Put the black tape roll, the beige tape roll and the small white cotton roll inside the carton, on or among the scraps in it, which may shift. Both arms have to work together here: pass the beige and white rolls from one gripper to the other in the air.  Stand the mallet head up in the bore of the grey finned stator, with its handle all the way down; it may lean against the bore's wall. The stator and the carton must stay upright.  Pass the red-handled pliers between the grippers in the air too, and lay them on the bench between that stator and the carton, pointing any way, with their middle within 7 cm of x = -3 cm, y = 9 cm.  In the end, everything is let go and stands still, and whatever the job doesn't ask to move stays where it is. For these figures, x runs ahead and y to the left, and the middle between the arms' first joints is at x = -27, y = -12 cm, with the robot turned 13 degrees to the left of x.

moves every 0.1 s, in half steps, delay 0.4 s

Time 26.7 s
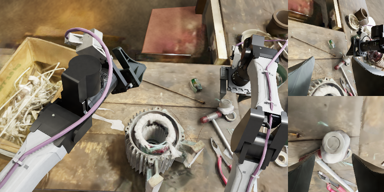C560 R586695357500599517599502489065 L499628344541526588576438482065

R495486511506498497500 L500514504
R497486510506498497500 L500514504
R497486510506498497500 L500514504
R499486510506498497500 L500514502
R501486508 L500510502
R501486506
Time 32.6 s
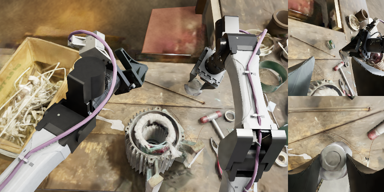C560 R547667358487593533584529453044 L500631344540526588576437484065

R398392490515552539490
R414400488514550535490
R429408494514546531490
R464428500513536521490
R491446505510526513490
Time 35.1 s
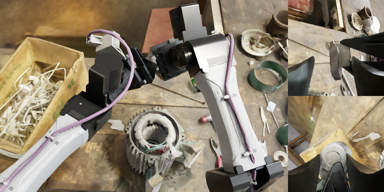C560 R512638355479580556538559429044 L507640353540528587576437485065

R496500500 L499488510502496500483
L497492510502496500475
L495498509500496500483
L493498507500496500471
L495498507500496500471
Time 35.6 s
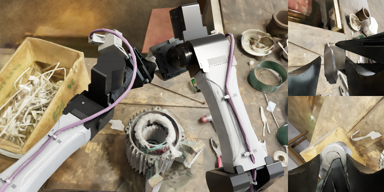C560 R511638354478580555537560429044 L509638353542526587576437483037

R514488498500500498524 L485492496500496500471
R528476495500500498524 L478486484
R555482489498500496521 L457488479499496506490
R580508495495502489500 L446474472501496508490
R586522494490504485500 L446464468503498508490
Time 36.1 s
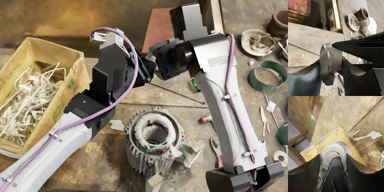C560 R512637354478580556537560429044 L509637353542526587575437483030

R585532486490502483500 L443464475505500511490
R584538482490502481500 L440474483502500516490
R592548477487502479500 L435478492502500520490
R569542484490500483500 L459466491506504513490
R568548482488500481500 L459458491508506513490
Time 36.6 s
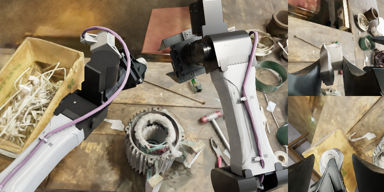C560 R521634353480581555537559428067 L501639352535533588580441490030

R576552477487500479500 L454458489506506515490
R591558473485502478500 L443460493504506518490
R574544481490502481500 L463456490507508511490
R572546479489502479500 L463458490506508513490
R575552473489502479500 L456464487502508516490
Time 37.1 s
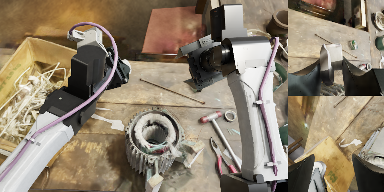C560 R534638349486585551539552424067 L489641352525543587588452498030

R589558465487502477500 L443462491502508518490
R573546473490502481500 L461464493505508511490
R571548473490500481506 L463468492504510514490
R575554469487500479506 L458472489498510516490
R586562462485500478500 L445472492496508519490
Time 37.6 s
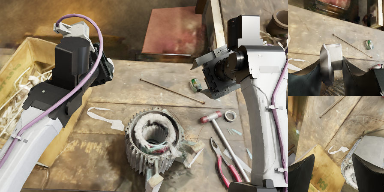C560 R547644344494588547542545421067 L476640352517550585593463503030

R569550470488500481500 L464474498502510514490
R569550468490500481500 L464482498500510514490
R574554465490500481500 L457486495494510517490
R588562457487500477500 L445484496492508519490
R568552464488500481500 L464482498499508512490
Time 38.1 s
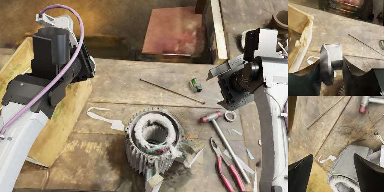C560 R559651339502590544544539419072 L464637352509554583596475507030

R566552464486500482500 L464486500499510512490
R572554463488500481500 L457490497496508515490
R588562457487502479500 L446490500492506519490
R568552462488500481500 L464490500496508515490
R566552460486500482500 L464492502496508515490
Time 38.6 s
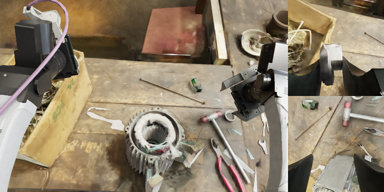C560 R571657335510590542546534418072 L453637352501560580599486509030

R572554461488500481500 L456498499494506517490
R585560456487502479500 L444500503492502519490
R566552458486502484500 L460498501496502515490
R563550456484500484500 L460500501494502515490
R571552455486502482500 L456504499492502517490
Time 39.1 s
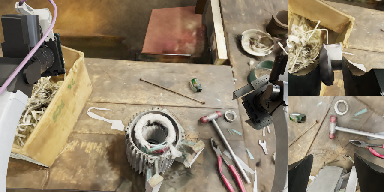C560 R583663331518589542548529417072 L443637352494566575599497510030

R585558450485504480500 L444508501490502519490
R563550454484502484500 L460506501492502515490
R559550451484502484500 L462508499492502515490
R567554450486504484500 L458510499492502517490
R578560440482506482500 L447516498488500518490
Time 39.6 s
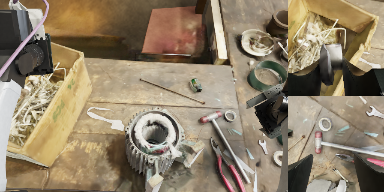C560 R596670326527587540548524416072 L432640353485570570599508512030

R558552447482504488500 L462510499489502513490
R554554447480504488500 L464512498489502513490
R560560443480506486500 L459514497490502515490
R569568433480508486500 L449520496486500518490
R549562440479506490500 L463514496489502513490
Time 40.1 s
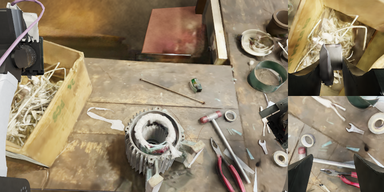C560 R609676321537585538547518414072 L423645353476574563597520514030

R545568440477504493500 L465522494488502514490
R544574442479504492500 L467522492489502513490
R543582437477506495500 L463528492487502512490
R535584437476506499500 L467536492487502510490
R522572449478504501500 L479532492489502507490
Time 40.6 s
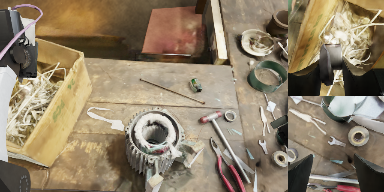C560 R620681315546582534545512411072 L414650353468577555594530513030

R511568458480504502500 L491530493492504503490
R504568465482502502500 L497526494496504502490
R502572466482504504500 L499528494
R500570466483504506500 L499524492
R500566466483504506500 L501518492
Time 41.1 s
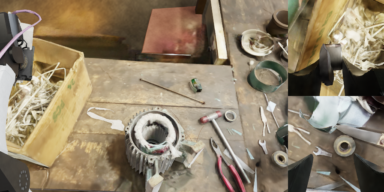C560 R628687309551580531543507410072 L408654352462578550592538512030

R500562466484504504500 L501514492
R498564466484504504500 L501512492
R498564464485504506500 L501510492
R498558466483504506500 L501504492
R498552466485504506500 L503502492
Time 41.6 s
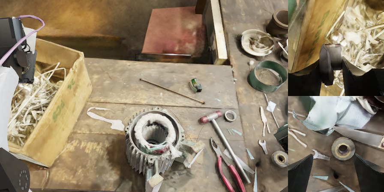C560 R628692309552580530544506410072 L408659353461578548591539511030

R496546468485504506500 L503498492
R496544468484504504500 L503498492
R496544468484504504500 L503496492
R496544468485504506500 L503496492
R497536474489502505500 L503492494
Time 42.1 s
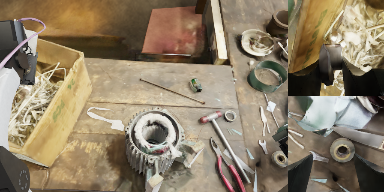C560 R628694309552580530543505410072 L407661353461579548591539510030

R500520482492502503500 L504488496
R501508492 L504486498
R500504496 L504490500
hold
L502504502
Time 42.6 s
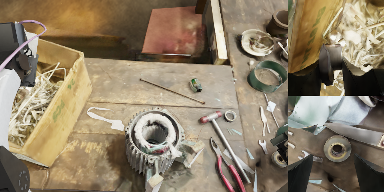C560 R628699306550583525542501409072 L407662352461579547591539510030

L502504502
L500504500
hold
hold
hold
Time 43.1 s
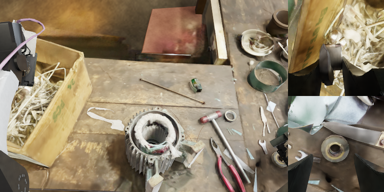C560 R628700305551583523542500409072 L408660352462578549592539510030

hold
R504520502
R506538503
R506554503 L500514500498500500490
R500558502 L500526498496498500490
R500536502 L500540496
R500516502 L500546496
R498512500 L500542496
R498512500 L499532494
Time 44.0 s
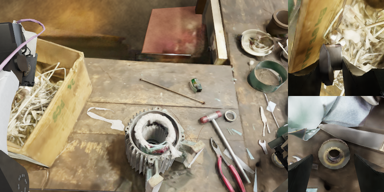C560 R629706305551583523541500409072 L408661352462578549592538510030

R496512500 L500514498
R496512500 L500504498
R496512498500498502496
R496512500
R494514499500498502489 L500498500500498500521
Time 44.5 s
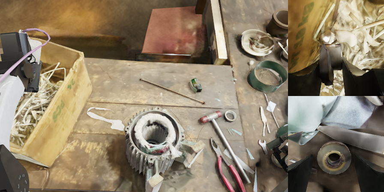C560 R630708305551583523542500409072 L408670351462579548592538509030

R494514499498498504491 L500496500500498500521
R492514497498500504486 L502486498500498500518
R492514497498500504490 L504476496
R492514497499500506486 L509454493
R492514497497498506488 L511434495
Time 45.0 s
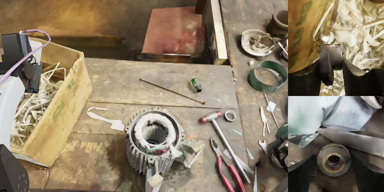C560 R631708306553581524542500409063 L408670351462579548592539509040

R492492497498498504460 L526414501515500494500
R492472497498498504460 L543404503523500489500
R483444508501498506460 L557414505526502483500
R474418517503496506490 L564428511528504479500
R482402532510496501490 L559448509522504479500
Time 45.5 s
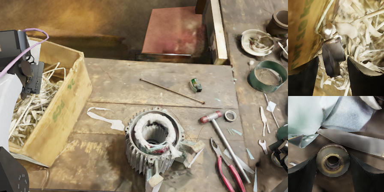C560 R631708306553581524542500409056 L408666348462581544592539508049

R479392561520496496490 L559458507519504478500
R469390576526494495490 L561460507519504478500
R453396578526494499490 L561458507519504478500
R467412564524498499490 L549464504516504482500
R465414563524500499490 L549468504516504482500
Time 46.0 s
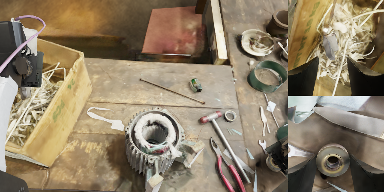C560 R623705302542589517543497410055 L416654348468578554595530511049

R455414562522498501490 L555468504516504480500
R442408567525496503490 L563468505518504478500
R461414561526498501490 L551476504514504480500
R459412559524500501490 L551480502512504480500
R448412556523500505490 L556486499512504478500
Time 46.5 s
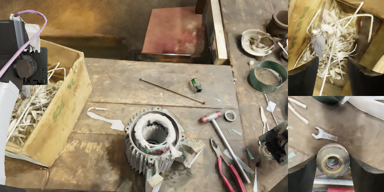C560 R613698310536591521547502412055 L423649348476575561597521512049

R435408564523498507490 L564484498511506477500
R454416556525500503490 L552488498508506481500
R452416554525502503490 L552488498510506481500
R442414551523500505490 L558490499510506479500
R430406557523500507490 L568490496509506477500
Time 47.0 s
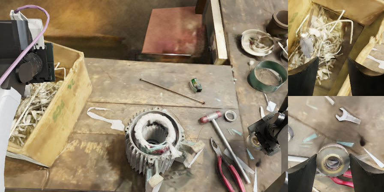C560 R602691316527593524549508413055 L432644349484571569599510512049

R450414550525500505490 L554490496508506481500
R447416549523502505490 L554492496508504479500
R439416546521502508490 L558494497508506479500
R426408553523500509490 L570494498509506477500
R445422545521502508490 L556496495506506479500
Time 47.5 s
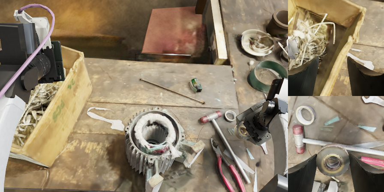C560 R590685323520594528551514415055 L441641349493567574600500510049

R445424543519502510490 L556496495506504479500
R438424542518502512490 L560496497508504479500
R425420549520500514490 L570498496507506477500
R440434541518500512490 L554500494504506481500
R440434539516502512490 L554498494504504479500
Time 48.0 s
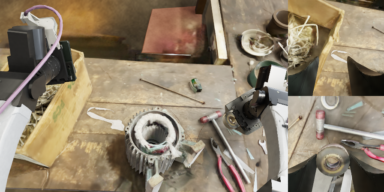C560 R578677328513594532550521416055 L450639349501562578599489507049

R434432540516502514490 L560498495505506477500
R421424546518500516490 L570498494507506475500
R438432536516502512490 L556500493504506481500
R438432536516502512490 L553498492504504481500
R434432536516502514490 L558496493506504479500
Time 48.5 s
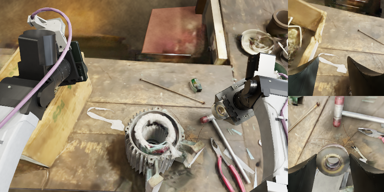C560 R567670334506594534549527417055 L459639349509557582598479504049

R420424542518500516490 L566496492505506477500
R437434532516500514490 L549498492502504482500
R435434530516500514490 L549500492502504482500
R429432529514500516490 L553496492504504479500
R415426532516500518490 L563494490505506477500
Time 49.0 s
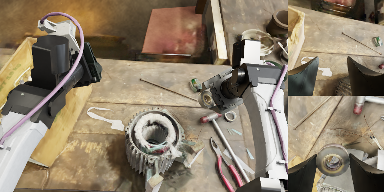C560 R555663340498593538548534419055 L470637349518550585595468499049

R432434524516500516490 L547496490502504482500
R432434522514500516490 L545498489502504482500
R428432523514500516490 L549494490504504481500
R413426526516498518490 L559492489506506479500
R429436516514500516490 L545496491502504484500
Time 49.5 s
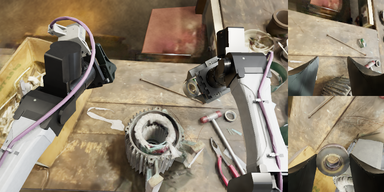C560 R542657346490591541546541421055 L480636349525543587590457495049

R431434514514500516490 L541498489500502484500
R431434514514500516490 L543496491502502482500
R425432513516498516490 L547494490502502482500
R430436508514498514490 L541496489500502484500
R452444506512500513490 L527498493499500490500
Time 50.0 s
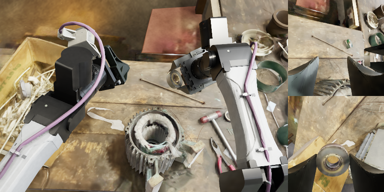C560 R529651350482588544543547423055 L489634348533536587585448489049

R460446505511500511490 L522502495499500492500
R464448502511500511490 L520502496499500492500
R460448501511500509490 L520504496499500494500
R462448499511500509490 L518506496
R468450500511500509490 L516506496500500496500
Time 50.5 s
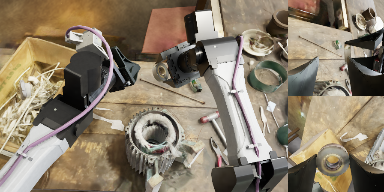C560 R519647353476585547541553426055 L496632347537530588579441486049

R472452499511500509490 L516506498
R472452499511498507490 L516508498498500496500
R470452498513498507490 L516508498497500494500
R471454497513498507490 L514508498
R479456496511500507490 L512512499
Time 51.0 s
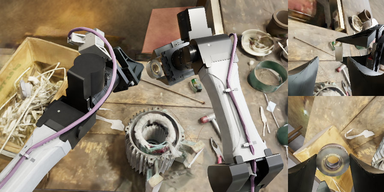C560 R514645355473584548539555426055 L498631347538527588578439485049

R486456498511500507490 L510512499
R486456498513500507490 L508512499
R486456498513500505490 L508512499
R488456497511500505490 L508512499
R489458495511500505490 L508510499
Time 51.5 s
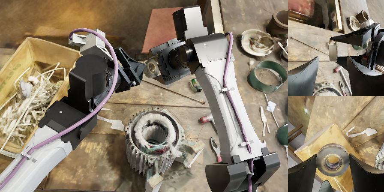C560 R511644355472583548539555426055 L500631346539526588576437485049

R496468496508500503490 L504510502
R499482494 L502508502
R501482494 L502508502
R501482494 L502506504
R501484494 L502506502
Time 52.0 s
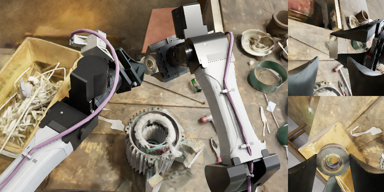C560 R510641355471581550538558428055 L500631346539526588576436485049

R502488496
R500496498
hold
R500504502
R500504502
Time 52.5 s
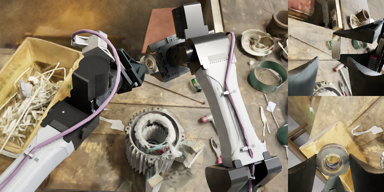C560 R510639355470580552538560429055 L501632346539527588576436486049

R500504502
R500504502
R500504502
R500504502
R500504502
R500504502
R500504502
R500504502
R500504502
R500504502 L512504513
R500504502 L525510525
R500504502 L534518536
R500504502 L535514542
R500504502 L522490530506500497500
R500504502 L510476517508500497500
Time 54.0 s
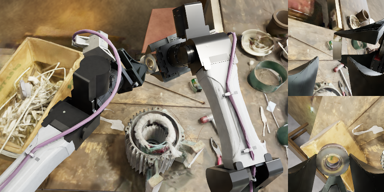C560 R510638354470580552538560430055 L502633347539527588576437486050

L503468510507500495484
L503468508506500497484
L501472508506500497475
R502504502 L499478508504498498484
R502504502 L497484506502498500479
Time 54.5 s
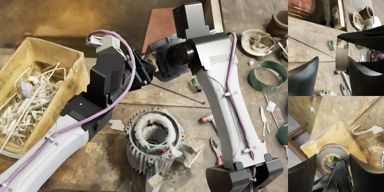C560 R510638354470580552537560430055 L506640352539530587577437487046

R504504502 L495492507502498500488
R504506502 L495494507502498500485
R504504502 L495496507502498500485
R518492498498500498524 L485486492502498500485
R532480494498500498524 L473476477
